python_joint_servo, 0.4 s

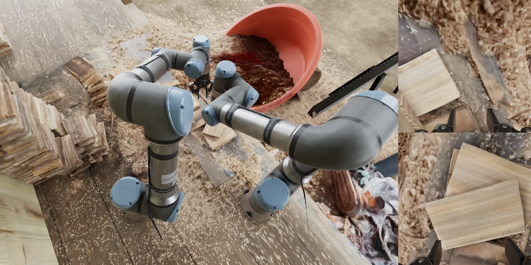R joints -49 -89 -122 -58 92 168, 406 -80 98, -1 4 -100, -80 60 3, 78. L joints -103 -114 -92 -71 86 -22, 541 -15 82, -14 -5 -99, 15 -99 3, 42. Camera -181 16 984, 48 -2 -88, 1 -100 2
right.servo_j([-0.849, -1.553, -2.136, -1.008, 1.603, 2.926])
right.gripper.move(0.078)
left.servo_j([-1.800, -1.992, -1.602, -1.245, 1.493, -0.378])
left.gripper.move(0.042)

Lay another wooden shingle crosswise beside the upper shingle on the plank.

right.servo_j([-0.803, -1.476, -2.192, -1.030, 1.591, 3.134])
left.servo_j([-1.844, -1.988, -1.594, -1.281, 1.468, -0.248])
